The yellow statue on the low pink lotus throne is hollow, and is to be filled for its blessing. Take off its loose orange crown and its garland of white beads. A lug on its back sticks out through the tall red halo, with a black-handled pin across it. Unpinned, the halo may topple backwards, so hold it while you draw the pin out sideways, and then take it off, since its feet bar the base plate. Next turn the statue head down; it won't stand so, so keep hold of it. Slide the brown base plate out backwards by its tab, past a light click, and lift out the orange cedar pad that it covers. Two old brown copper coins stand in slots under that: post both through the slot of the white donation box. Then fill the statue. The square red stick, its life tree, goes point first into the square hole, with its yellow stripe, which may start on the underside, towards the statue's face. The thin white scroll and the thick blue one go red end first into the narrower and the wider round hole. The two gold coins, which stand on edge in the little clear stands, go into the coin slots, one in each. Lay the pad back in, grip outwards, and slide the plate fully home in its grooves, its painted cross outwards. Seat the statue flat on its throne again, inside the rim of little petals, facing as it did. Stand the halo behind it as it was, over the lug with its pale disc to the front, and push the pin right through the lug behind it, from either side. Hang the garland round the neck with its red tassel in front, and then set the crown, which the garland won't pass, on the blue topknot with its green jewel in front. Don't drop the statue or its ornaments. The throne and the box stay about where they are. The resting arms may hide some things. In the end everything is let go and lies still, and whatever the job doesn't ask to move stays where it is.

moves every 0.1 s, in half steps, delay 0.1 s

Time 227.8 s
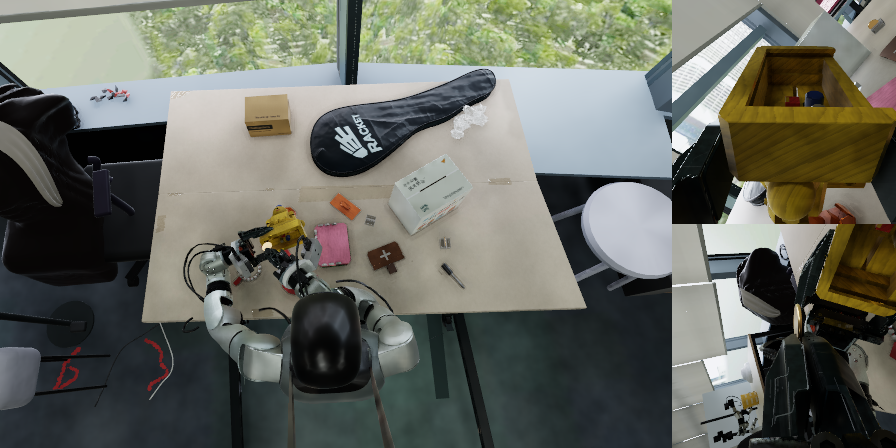C570 R456710310431538562526592472002e515727283 L461724322594487532529581448062e430725271

R510528503470504496499
R510530503468504492499e547412601
R510536503460506492499e536422578
R504538494460504496499
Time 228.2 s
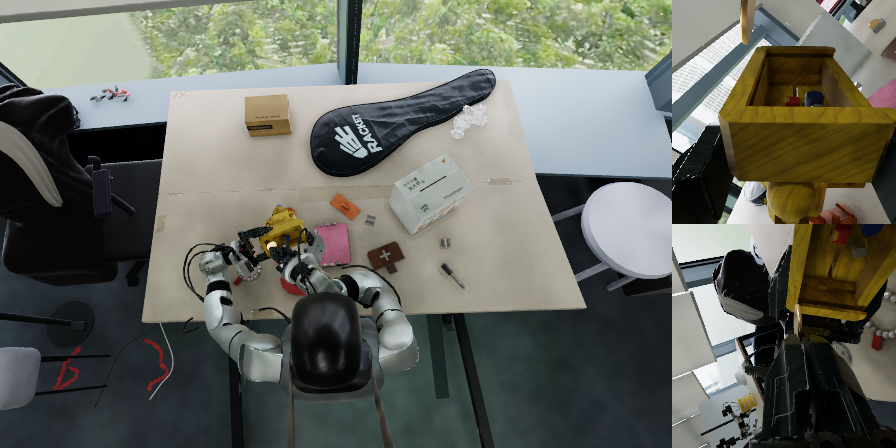C570 R458716311434554553530583453002e519721291 L460724322594487532529581449062e430725271

R502532508476504499499
R499518522494504500499
R498512528
R501508526e499524482
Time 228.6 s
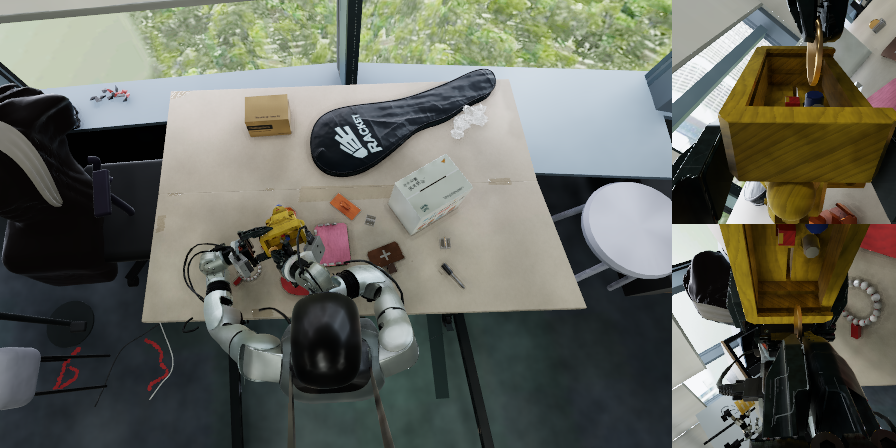C570 R457720313436558550530579446002e520719292 L460724322594487532529581449062e430725271

R501504524e497524480
R499500524
R501498526504504502499
R501502522
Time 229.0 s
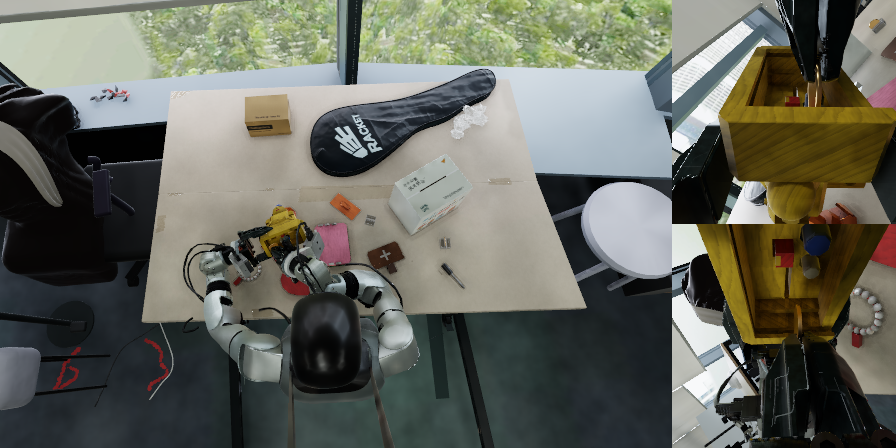C570 R457722315436558550530579446002e520723290 L460724322594487532529581449062e430725271

R501502514e491518481
R501498510e491514483
R503492512
R505492510
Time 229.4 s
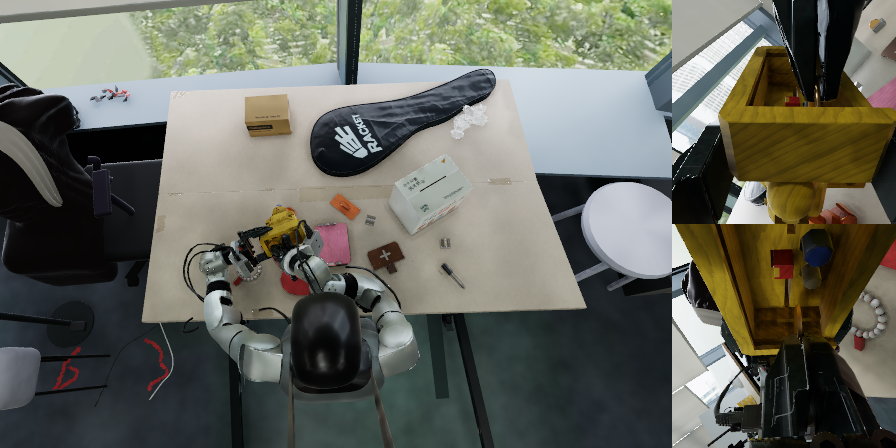C570 R456723316435558549529578445002e519725288 L460724322594487532529581449062e430725271

R504492508
R504492506
R502494504
R502496502
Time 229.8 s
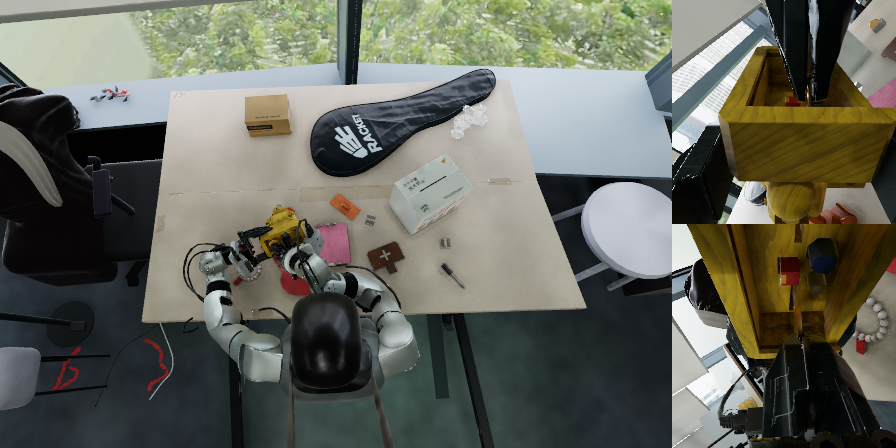C570 R457723317436558550529579446002e519725288 L460724322594487532529581449062e430725271

R502496502
hold
hold
hold
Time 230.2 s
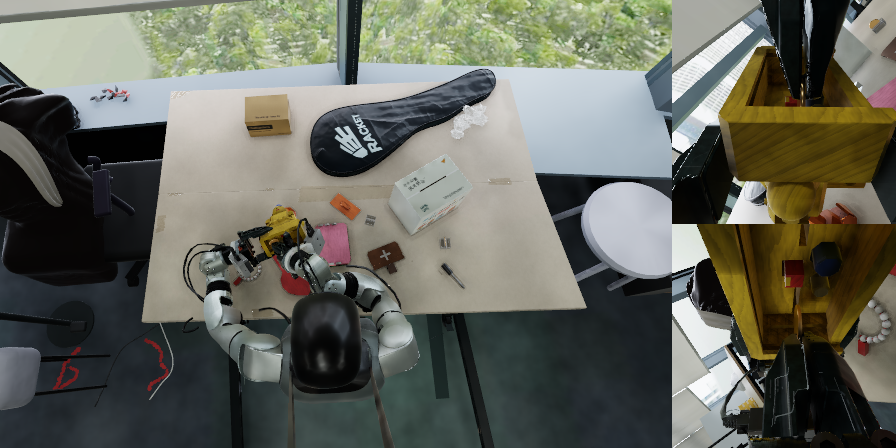C570 R457722317436557551529579446002e519725288 L460724322594487532529581449062e430725271

hold
R500502504
R500506506
R497510510
R497514512e491518479
R498514508e485520473
R500508508
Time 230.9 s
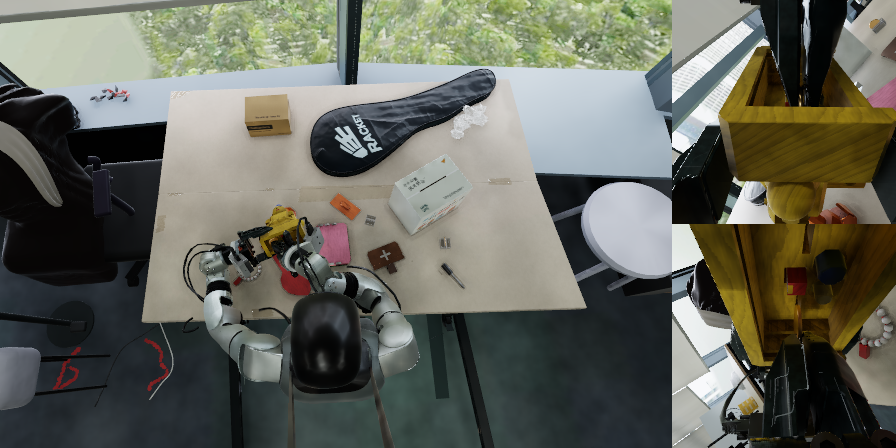C570 R456724319435557550528579446002e519726287 L460724322594487532529581449062e430725271

R502502506
R500500504
Re487508485
R498496502e483508483
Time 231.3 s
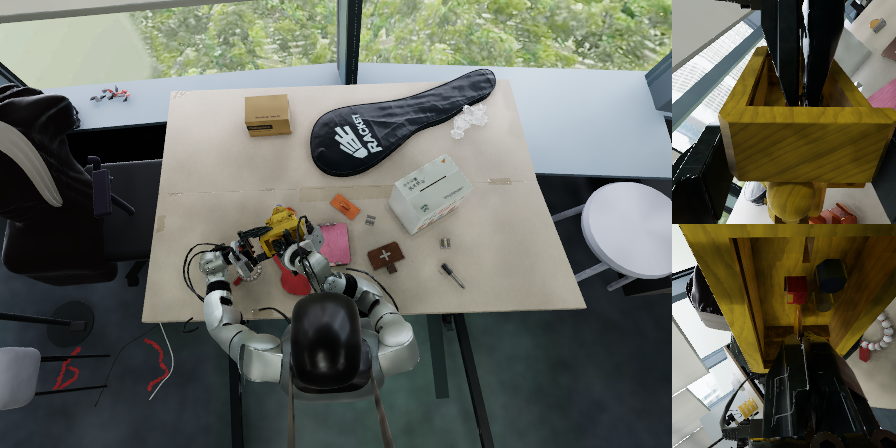C570 R457724319436558550529579446002e517727285 L460724322594487532529581449062e430725271

R498500502
R502502502
R502504500
R500504496
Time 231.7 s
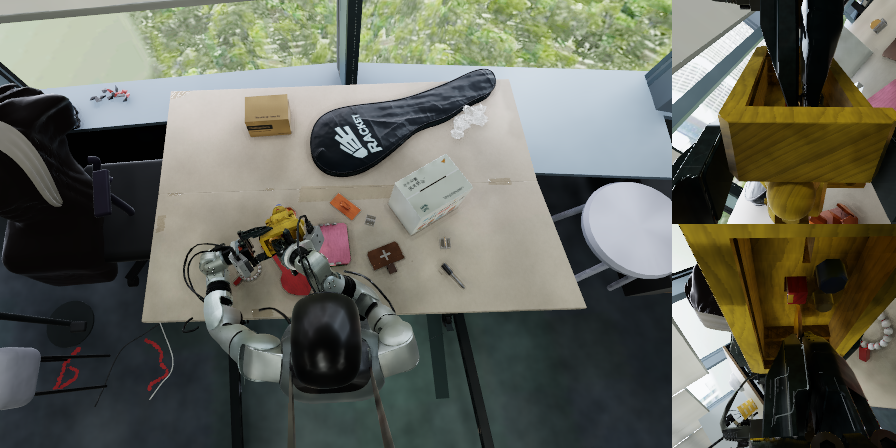C570 R457724320436558550529579446002e515728282 L460724322594487532529581449062e430725271

R500506496e493512480
R498506494e493512480
R498506502
R496504508
